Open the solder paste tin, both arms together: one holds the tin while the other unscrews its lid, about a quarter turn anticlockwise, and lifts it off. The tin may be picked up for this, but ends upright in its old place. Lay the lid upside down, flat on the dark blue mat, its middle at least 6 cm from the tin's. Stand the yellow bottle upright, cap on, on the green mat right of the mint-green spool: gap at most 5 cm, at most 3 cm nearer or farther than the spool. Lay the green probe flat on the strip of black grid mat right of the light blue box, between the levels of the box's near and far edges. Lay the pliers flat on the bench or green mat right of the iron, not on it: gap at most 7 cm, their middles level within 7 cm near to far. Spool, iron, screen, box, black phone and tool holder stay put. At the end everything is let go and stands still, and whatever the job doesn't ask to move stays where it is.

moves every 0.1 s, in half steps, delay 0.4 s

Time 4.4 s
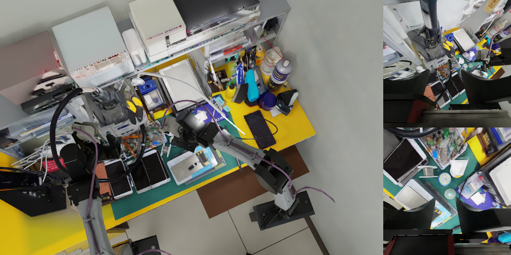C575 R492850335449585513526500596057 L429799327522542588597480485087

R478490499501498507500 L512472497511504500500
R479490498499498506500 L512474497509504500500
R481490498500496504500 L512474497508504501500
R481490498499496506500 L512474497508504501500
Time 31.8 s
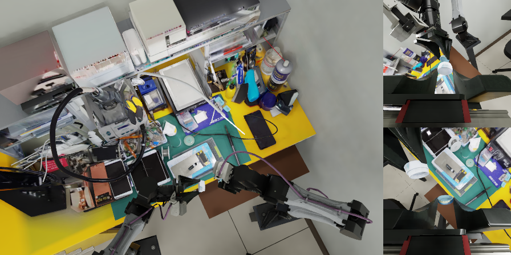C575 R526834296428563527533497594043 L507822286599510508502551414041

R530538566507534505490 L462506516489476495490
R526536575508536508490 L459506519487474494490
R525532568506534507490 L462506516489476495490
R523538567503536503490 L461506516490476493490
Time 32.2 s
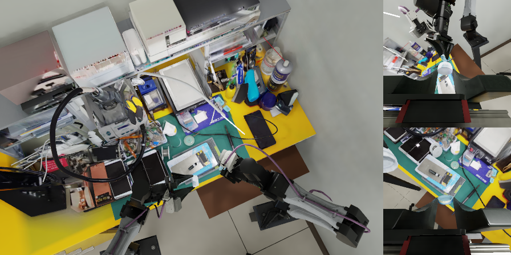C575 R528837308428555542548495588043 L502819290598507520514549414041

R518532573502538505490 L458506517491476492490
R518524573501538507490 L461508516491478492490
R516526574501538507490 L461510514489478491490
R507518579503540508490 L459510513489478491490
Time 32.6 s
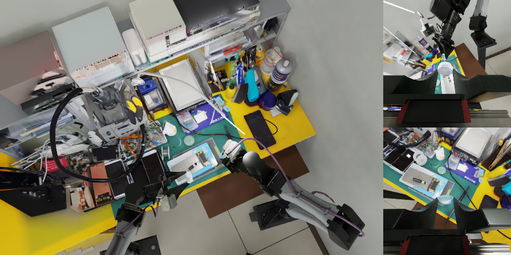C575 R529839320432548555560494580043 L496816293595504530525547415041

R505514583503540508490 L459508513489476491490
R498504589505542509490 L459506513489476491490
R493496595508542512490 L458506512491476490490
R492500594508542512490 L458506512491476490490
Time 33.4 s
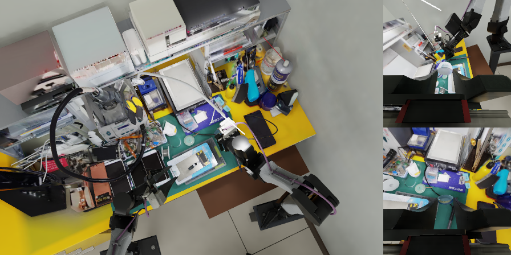C575 R525845345448540576582496558043 L485810297586495550547542423041

R507506549506528507490 L473516506491486492490
R507502544506526507490 L473518506492486492490
R507504540507524505490 L474516504492486492490
R507504534505522504490 L478518506492488494490
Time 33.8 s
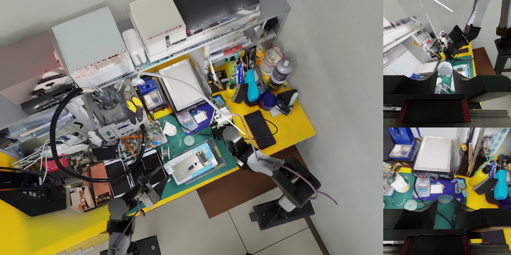C575 R522849357459537583589497546043 L479807298580490559557539428041

R508500527505520504490 L481520505492488494490
R509498526506518507490 L482522505493490495490
R509498526506518507490 L482522505493490495490
R509502524505518504490 L482522505493490497490
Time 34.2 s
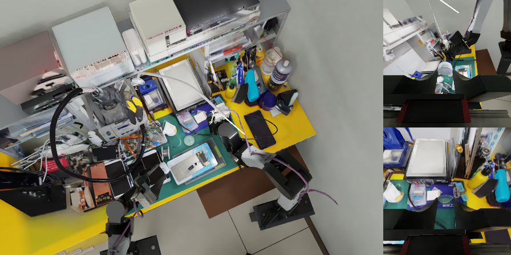C575 R521851363465536586592497539043 L476805299577488563562537431041

R507500523505518504490 L482522505493490497490
R510496517505516504490 L485522504493492497490
R510494513505514504490 L487526505491494496490
R511492509505512504490 L489528504490494498490
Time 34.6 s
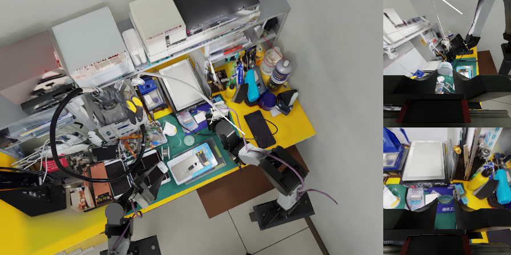C575 R520853366468535588594498535043 L475804299575486565565536433041

R509492508505512504490 L492528503492496499490
R510494507503510503490 L492528503494496499490
R510494507503510503490 L492528503494496499490
R510494507503510503490 L492528503492496499490
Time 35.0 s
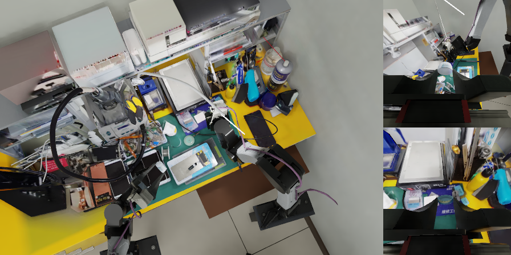C575 R520853368470534589594498533043 L474804299573485566567535434041

R510494507503510503490 L492528503492496499490
R510494507503510503490 L492526503494496499490
R510494507503510503490 L492526503494496499490
R508494506503510503490 L492526503494496499490
R505496504503506503490 L492526503494496499490
R503498503 L492526503494496499490
L492526503494496499490
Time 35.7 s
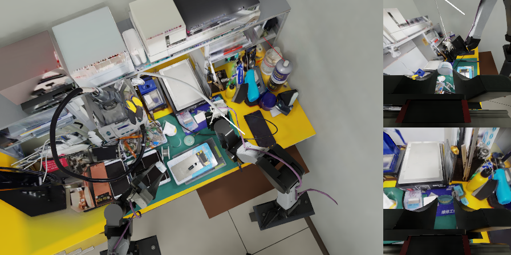C575 R520853368471534590595498532043 L474804299573485567567535434041

L495522502494496499490
L497514503
L498508504
L499508502
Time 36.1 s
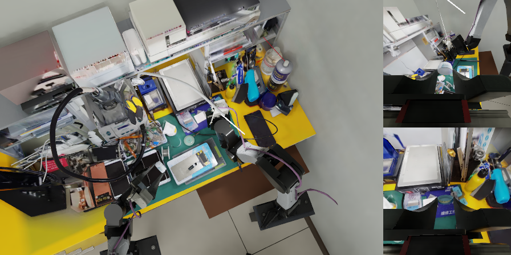C575 R521852369473532591596499529043 L473805299573486567567534434041

L499508502
L499508502
L499508502
L499508502
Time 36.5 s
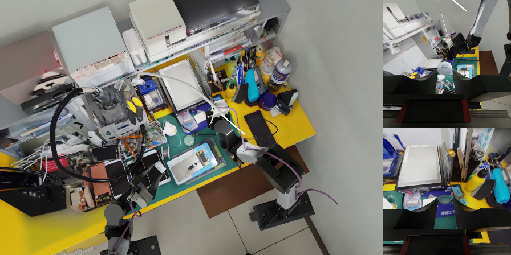C575 R521852369473532591596499529043 L473806299572486568568533435041

L499508502
L499508502
L500508500
L500506500
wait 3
R499524502498500499508
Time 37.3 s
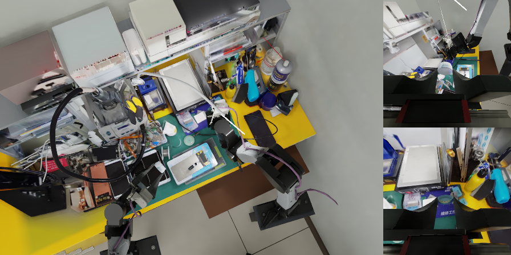C575 R521852369473532591596499529043 L473807300572487568568533435041

R498546504
R502556496
R505548489
R509532480
R510528472
R511532465
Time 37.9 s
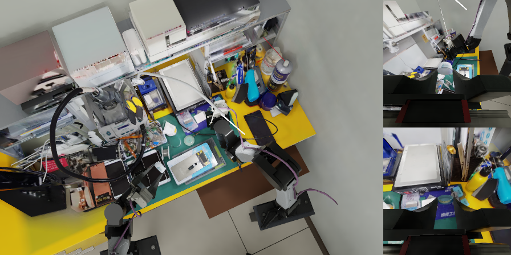C575 R520856370473531591596500528043 L473807300572487569568532435041

R514536463494500493500
R513536466494500493500
R511534470493500491500
R509532475493500491514
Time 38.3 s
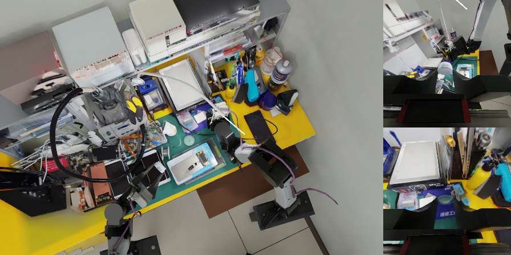C575 R521858370473529592596501528043 L472807300571487569569532435041

R508532477493498491508
R505528478492498492500
R500518480494496493500
R499514482495496496500
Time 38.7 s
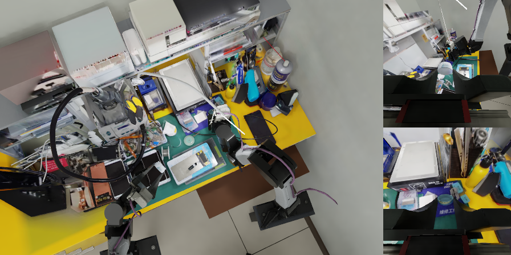C575 R522859368474528592596502527045 L472807300571487569569532435041

R498514484495496496500
R498514484495496496500
R501482478495496496500
R500452474495496496500
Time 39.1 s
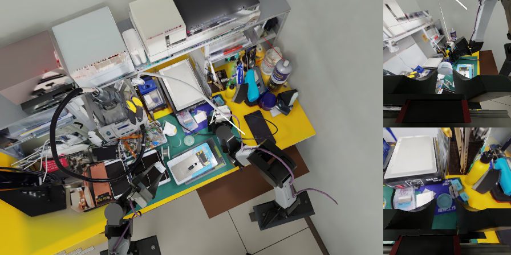C575 R523861367475530592597500526051 L472807300571487569569532435041

R501418457494490498500
R498400440497484503500
R491412422492476508504
R482436411487468510500
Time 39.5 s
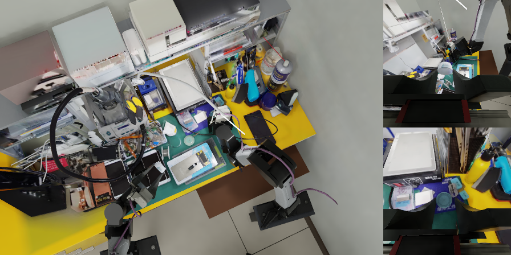C575 R524862366476533591597499526051 L472807300571487569569532435041

R478462410484466511500
R467474405482462521500
R459482399479458528500
R463492419481466522500
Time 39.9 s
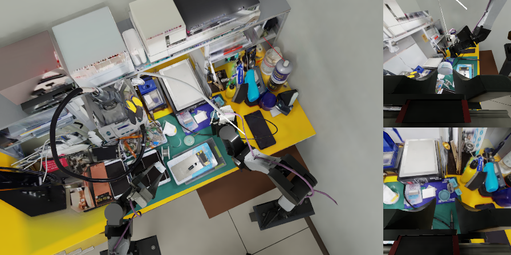C575 R526848359473537589595498530053 L472807300571487569569532435041

R462498422482466527505
R458506421480466531506
R458508416479464539506
R457504418479462543500
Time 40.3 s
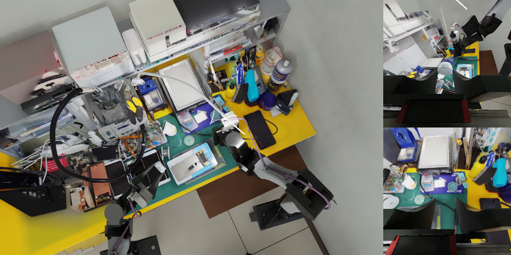C575 R524844347457541581590509543055 L472807300571487569569532435041

R466504422476462544500
R473506427473464543500
R484502432469464541505
R490504432465464539505
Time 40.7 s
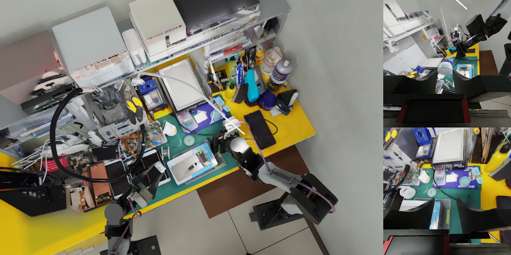C575 R520844339441538572581527552062 L472807300571487569569532435041

R492498422461462535506
R490490413458460532500
R477474403459458528500
R467458396464456528500
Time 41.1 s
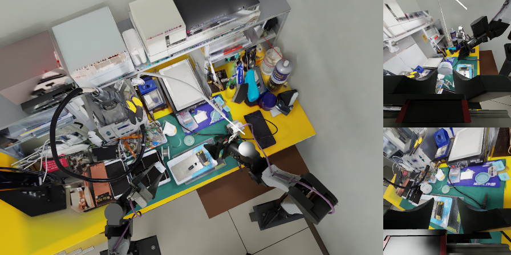C575 R517843332425527560564550558065 L472807300571487569569532435041

R471462411473464521500
R465468410475464517505
R458468407476464516505
R455466408478464515500
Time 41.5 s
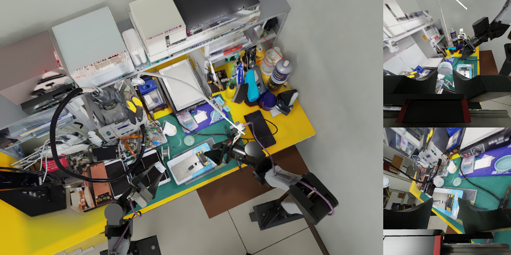C575 R515841323413524544547570554070 L472807300571487569569532435041

R448458414479466517500
R441450420483468519500
R434446421483468519500
R455464443485476513500
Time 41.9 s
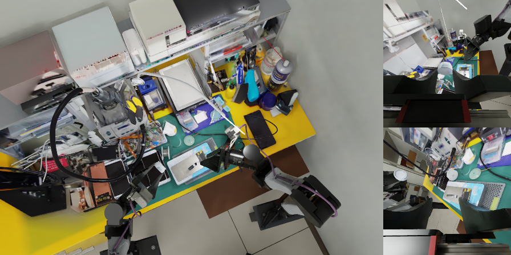C575 R510837312406521528533580550074 L472807300571487569569532435041

R453462449485476513500
R445458446487474516500
R432450436486468518500
R451462448488474512500
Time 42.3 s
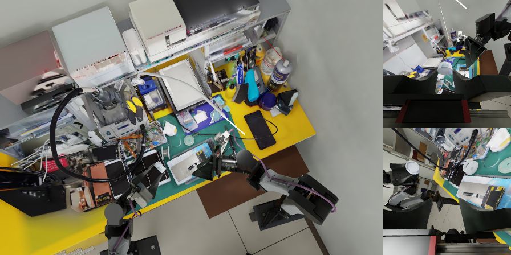C575 R501832302402514514519587546074 L472807300571487569569532435041

R441446465487474516500
R425422478484472521500
R426404514486476522500
R446402540487482520500
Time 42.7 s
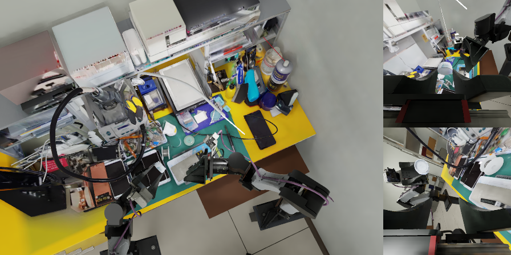C575 R493826296400507504508591541074 L472807300571487569569532435041

R464416548492488514500
R473438552494492508500
R476468520497492503500
R479490493497492501500
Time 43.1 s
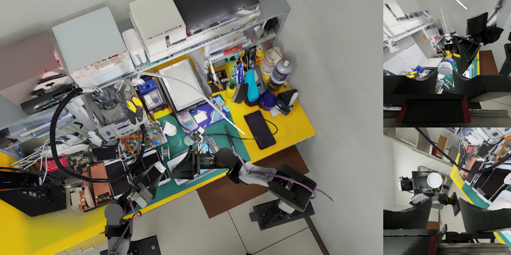C575 R481815298400496495494593535074 L472807300571487569569532435041

R483504479498490499500
R484504478500492500500
R481498474502492501500
R480492472504492502500
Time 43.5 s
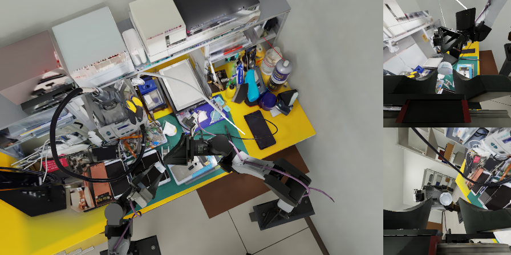C575 R475806307401489496489594532074 L472807300571487569569532435041

R479492473505494504500
R485492480504496502500
R487494484
R490490487
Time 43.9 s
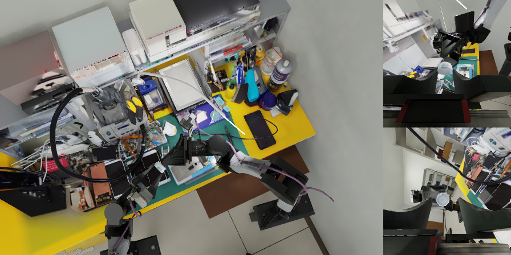C575 R474808307401491494490595530074 L472807300571487569569532435041

R491490485
R491490485504496502500
R493490486504496502500
R493490486504496502500
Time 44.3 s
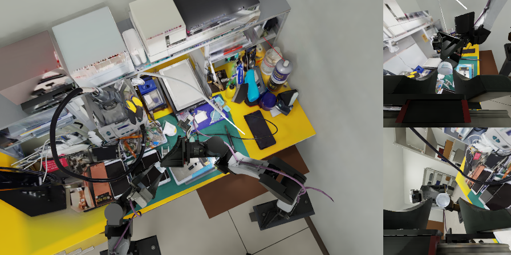C575 R473808305401491494489595530074 L472807300571487569569532435041

R493490486504496502500
R493492486504496502500
R493492486
R494492489
R494494489
R494494489
R496494489
R495494491
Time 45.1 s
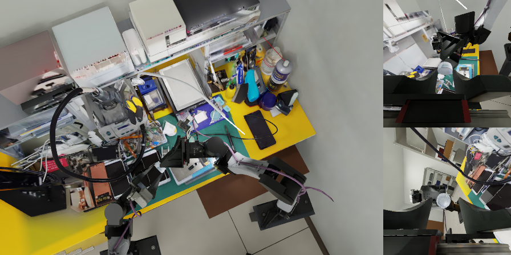C575 R472808305401490493489595531074 L472807300571487569569532435041

R495494491
R495494491
R495494491
R495494491
R497496492
R498498495
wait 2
R501500498502500501460
R501500498502500501460
R501500498502500501460
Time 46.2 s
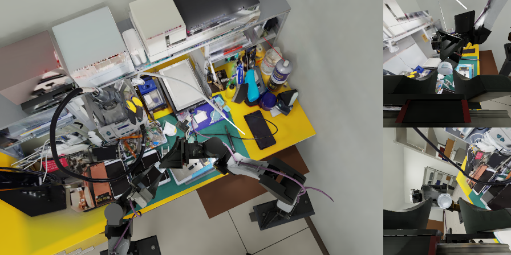C575 R472807304401490492488594531074 L472807300571487569569532435041

R501500498502500501460
R501500498502500501460
R501502498502500501460
L500498500502500501515
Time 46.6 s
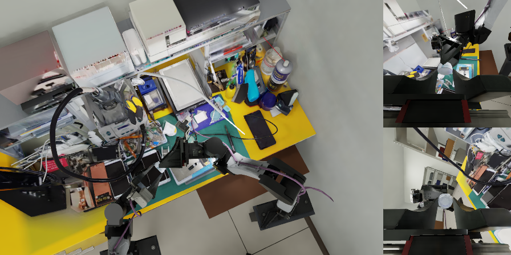C575 R471807304401490492488594531041 L472807300571488569569532435041

L500498500502500501515
L500498500502500501513
hold
hold
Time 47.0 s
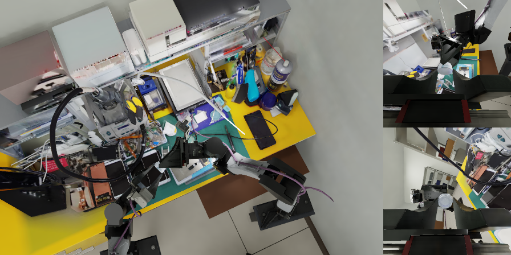C575 R471807304401490492488594531041 L472807300571488569569532435041

hold
R507502505 L478496480
R512500512 L457496459
R514500513 L458500451
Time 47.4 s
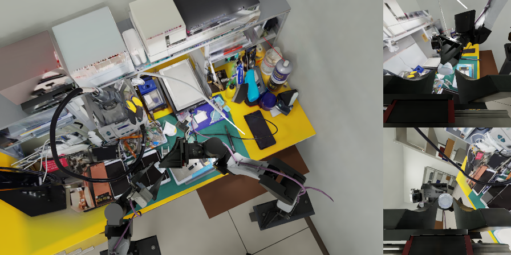C575 R471807304401489492488594532041 L472807300571488569569532435054

R514506513503498493490 L469502476486500492500
R515512520509498489490 L474504500476496485500
R508520521521498481490 L469490526474484480500
R501514518535496480490 L466468544477476477500
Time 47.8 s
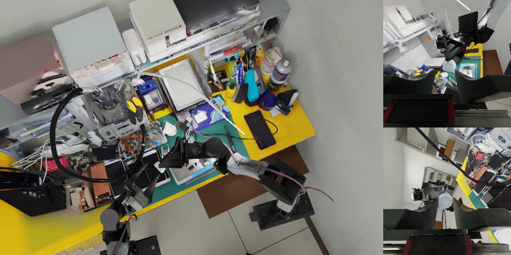C575 R471807304401489492487594532041 L466804297568485572571536440054

R497508516546494481490 L458454556481468479494
R496500520553494484490 L452458560479462478494
R497502523557492485490 L451462557480460480494
R495502526557492485490 L449462556480458480500
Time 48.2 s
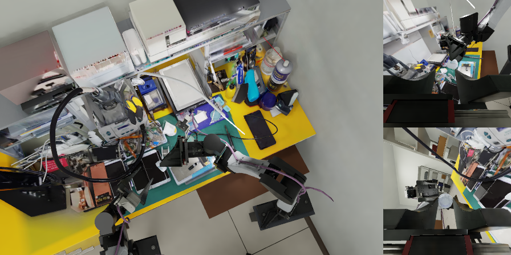C575 R472815306400502492500594533041 L462805296564488576576526440054

R495508533556492483490 L447464551481456483500
R495514537554494480490 L446466549480456485500
R498520545554494480490 L444466543481454488495
R499528548552494477490 L442468542483454488495
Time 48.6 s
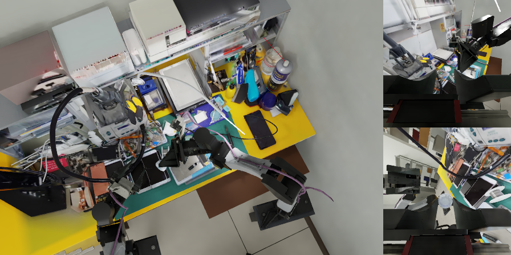C575 R471823308403522490514585550041 L455802305549494587587511451047

R504526552551494474490 L443470536482454490495
R505520554551492474490 L443474532482454490500
R510514557550490476490 L443474525483454493500
R513514560550490476490 L443474521485454495500
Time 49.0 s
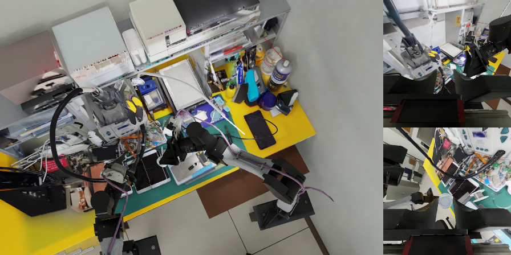C575 R471827312408538493523569569041 L448801311530505595595499470044

R519522563549490473490 L444474517484452497494
R521530566548490471490 L443474515484452497494
R524540565543490471490 L444472508485454500495
R523544558538490473490 L448474504488458502500
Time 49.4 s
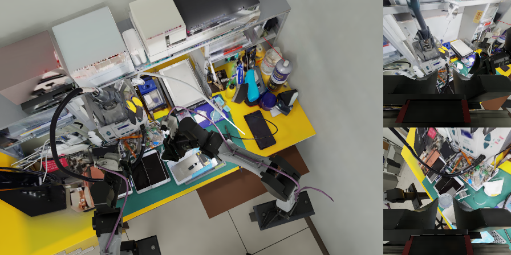C575 R473833318416554499530548583041 L441800315510517598599494491041

R521540551531490479490 L458474501493464501500
R520532544525492483490 L467476501495470502500
R516524538519494486490 L473478501495476502500
R515518535516496489490 L478480501497480501500
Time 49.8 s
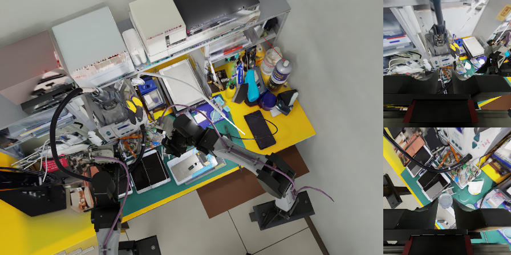C575 R476839325426567506530524592041 L433799316489529595599495513034

R513514530510498491490 L482480501497484501500
R512512527508500492490 L487482501498486499500
R513510525507500494490 L490482502500488500500
R513510525506500496490 L490482502500490500500
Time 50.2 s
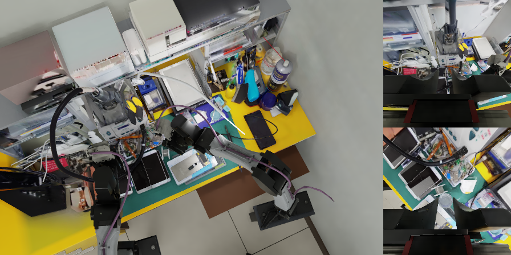C575 R479846330433573511526510596041 L429798316476534591597499526034

R513510525504500495490 L490482502498490499500
R512512523504502495490 L492482503498490499500
R509510519 L496482505501492498500
R508502517 L498484506503494499500
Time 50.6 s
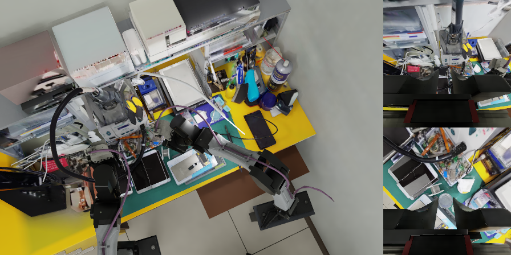C575 R480849331435575513524504597041 L427798315470535589595500531034

R507500514 L498486504
R506498511 L500486504
R506498511 L500486504
R506498511 L502486505
